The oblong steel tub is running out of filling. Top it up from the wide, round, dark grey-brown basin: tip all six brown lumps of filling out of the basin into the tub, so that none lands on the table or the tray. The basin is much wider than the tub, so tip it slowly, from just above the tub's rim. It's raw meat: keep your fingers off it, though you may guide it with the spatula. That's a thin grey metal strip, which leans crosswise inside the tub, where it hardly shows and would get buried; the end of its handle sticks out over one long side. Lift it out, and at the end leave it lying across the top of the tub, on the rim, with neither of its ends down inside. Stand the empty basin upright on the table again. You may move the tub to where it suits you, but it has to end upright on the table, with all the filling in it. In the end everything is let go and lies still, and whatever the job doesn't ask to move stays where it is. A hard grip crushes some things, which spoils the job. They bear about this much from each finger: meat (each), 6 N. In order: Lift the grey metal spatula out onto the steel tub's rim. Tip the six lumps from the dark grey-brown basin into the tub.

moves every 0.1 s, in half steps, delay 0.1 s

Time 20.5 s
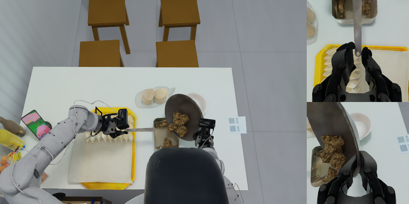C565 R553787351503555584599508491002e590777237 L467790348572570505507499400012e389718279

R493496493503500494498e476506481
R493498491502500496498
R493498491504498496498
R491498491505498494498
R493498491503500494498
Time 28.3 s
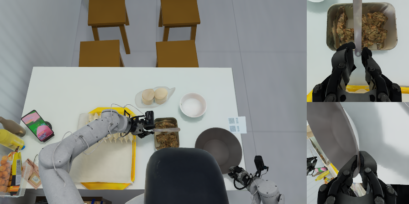C565 R591826313462573557541568440002e580771208 L497812355577564505507500400012e411728298

R498502498500500502528 L502510500
R498502498500500502528 L504518500
R500500498500500500521 L502518498
R500498500500500500505 L500516496500500502490
L500516498
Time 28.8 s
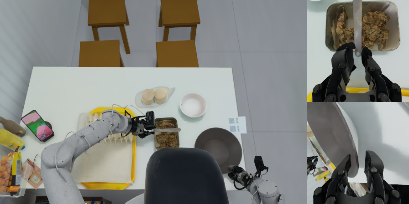C565 R591827312462573557541568439028e580771207 L498814356577564505507500400012e413729298

L500518496498500504490
L500516498
Re513496495 L500514498
Re513496495 L500516496
L498512496
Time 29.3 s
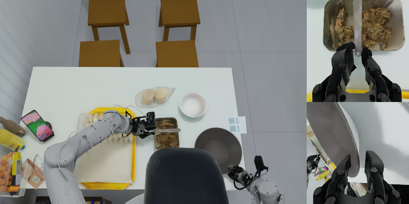C565 R591826312462573557541568440028e581771207 L498817356576565506507500400012e414730299

L498506496
L498502496
L500502496
L500502496
L498504498
L498504498
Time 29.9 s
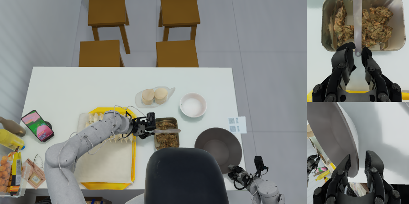C565 R591827312462573557541568439028e582770207 L498818356576565505507500400012e415731299

hold
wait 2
L500500498500500502521
L500500498500500502521
L500498502502500500517
L498500504
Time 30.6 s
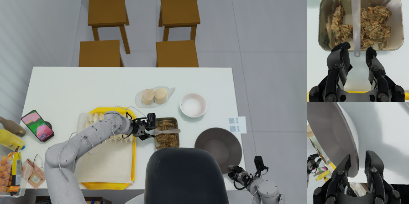C565 R591827312462573557541568439028e582770207 L499819355575566505507499400029e415731299

hold
hold
hold
R505490490 L490490501
R510478483 L482480500
R521462470 L472458499
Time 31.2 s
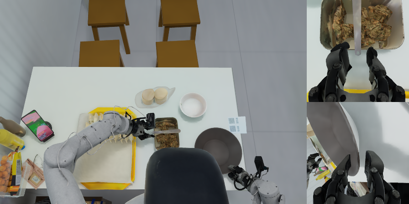C565 R591825311462573557541568440028e582770206 L497818355575566505507500400031e413729298

R528450465 L468440497
R528434467500500498509 L472420501500500498511
R523422470500500498509e532466465 L482406502500500498511
R518406478500500498518e542462466 L488398503502500498515
R516400480498500498513 L488396503502500498509
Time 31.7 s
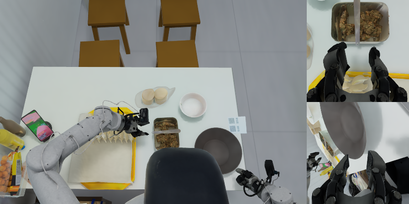C565 R596809304461573557540569439038e586764199 L490801354575566505508499400042e404721295

R509438491500498498508 L494436501502502500505
R506480499e513490493 L500474502
L502498498
hold
hold
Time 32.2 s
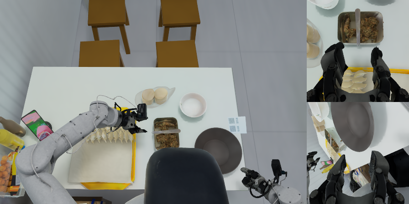C565 R597799302462573557541568440048e591760196 L489790355575566505507500400048e400715293

hold
hold
hold
hold
hold
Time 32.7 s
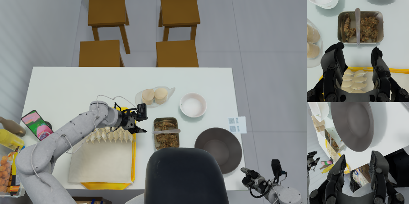C565 R597799302462573557541568440048e591760196 L489791355575566505507500400048e400715293

hold
hold
hold
hold
hold
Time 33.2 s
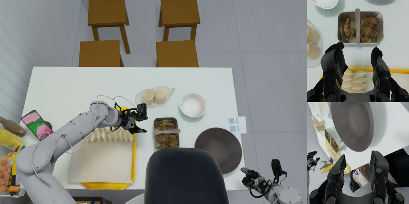C565 R597799302462573557541568440048e591760196 L489790355575566505507500400048e400715293

hold
hold
hold
hold
hold
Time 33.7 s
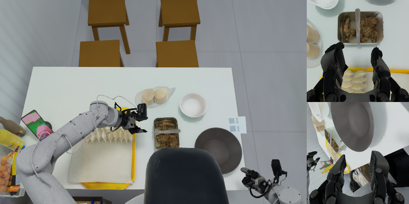C565 R597799302462573557541568440048e591760196 L489790355575566505507500400048e400715293

done
